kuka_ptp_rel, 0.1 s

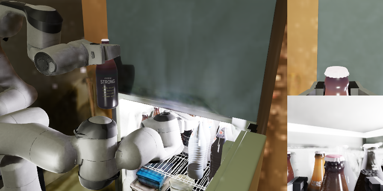R joints 120 -92 -99 -97 159 145 154, 782 -133 236, 100 8 5, 8 -100 0, 76. L joints -35 -20 -29 -128 83 85 -65, 353 -127 594, 82 57 8, 57 -82 0, 29. Camera 84 -994 684, 43 85 -31, 89 -45 0

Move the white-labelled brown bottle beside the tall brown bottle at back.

R: PTP_REL {A1 -0.01, A2 -0.05, A3 0.02, A4 0.02, A5 0.00, A6 0.01, A7 -0.02}
R: GRIP(77.8)
L: GRIP(0.0)
